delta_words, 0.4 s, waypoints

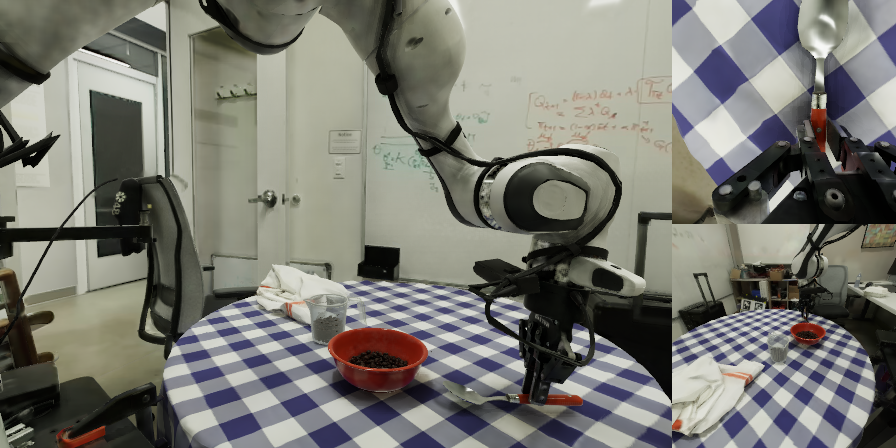R 284 278 486, -16 99 0, 9 2 100, 15. Camera 306, 0 9 100, 100 -1 0

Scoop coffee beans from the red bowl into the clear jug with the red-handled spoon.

R left 58 down 7 near 64 tipaway 1 cw 16 tipleft 1 close 15
